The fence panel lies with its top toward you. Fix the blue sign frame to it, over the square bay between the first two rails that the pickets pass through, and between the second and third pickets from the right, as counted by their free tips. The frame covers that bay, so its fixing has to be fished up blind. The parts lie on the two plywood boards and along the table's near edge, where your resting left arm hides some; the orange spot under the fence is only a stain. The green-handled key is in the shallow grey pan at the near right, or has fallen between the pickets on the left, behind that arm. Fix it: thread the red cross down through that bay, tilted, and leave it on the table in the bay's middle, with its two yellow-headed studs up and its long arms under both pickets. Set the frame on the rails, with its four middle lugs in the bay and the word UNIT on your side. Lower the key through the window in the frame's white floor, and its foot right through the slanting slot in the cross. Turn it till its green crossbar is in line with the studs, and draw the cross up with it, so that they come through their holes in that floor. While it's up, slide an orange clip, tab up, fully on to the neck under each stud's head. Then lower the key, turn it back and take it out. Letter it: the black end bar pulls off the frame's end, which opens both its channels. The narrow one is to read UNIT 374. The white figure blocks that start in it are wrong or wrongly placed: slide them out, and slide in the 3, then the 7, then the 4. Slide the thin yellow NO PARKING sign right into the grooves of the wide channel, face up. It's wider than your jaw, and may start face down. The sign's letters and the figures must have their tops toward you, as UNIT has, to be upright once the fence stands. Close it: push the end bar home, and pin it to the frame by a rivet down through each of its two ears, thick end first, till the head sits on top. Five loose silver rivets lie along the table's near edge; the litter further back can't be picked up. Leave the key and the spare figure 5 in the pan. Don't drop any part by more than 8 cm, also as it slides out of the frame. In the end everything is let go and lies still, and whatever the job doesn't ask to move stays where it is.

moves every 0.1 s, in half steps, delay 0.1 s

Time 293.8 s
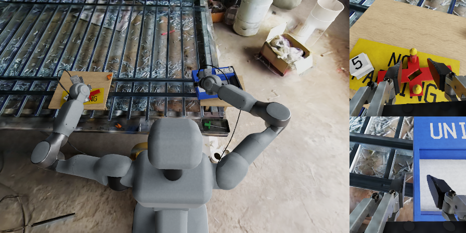C559 R547754473489578561599501517036e620681362 L357758461469573561589500546039e369710324

R498542527498500498495e475492522 L487532522e506498521
R504532526500500498495 L490524516e503490516
R506522523 L491514510
R505524515 L494514511
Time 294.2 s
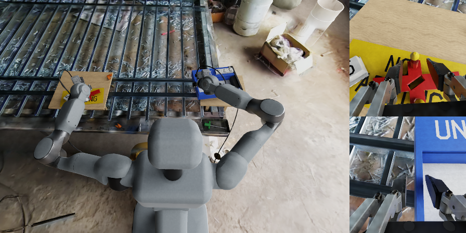C559 R546761478489578561599501517031e616681366 L355764465469573560589500546038e370710327

R500518512 L496514511
R502516510e486488511 L498514511
R503510508e487480508 L497508507e499486508
R505508507 L501504504500500500462e499480504
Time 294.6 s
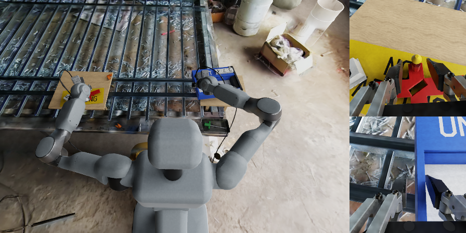C559 R545764480489579561599501517031e614681367 L354766467469573560589500546038e370711329

R504508510 L498498498500500500462
R502512510 L500498498500500500475
R502514510 L500500500500500500488
R503510506500500500469 L502500502500500500488
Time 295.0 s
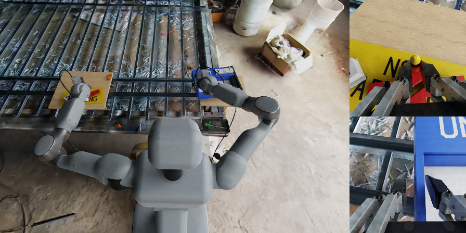C559 R545766482489578561599501517031e612680369 L354767467469573560589500546013e370708329

R502506502500500500469e494492503 L502498502500500500488
R504502501500502498481e494490503
R500502500500500498491
R500502500500500500491
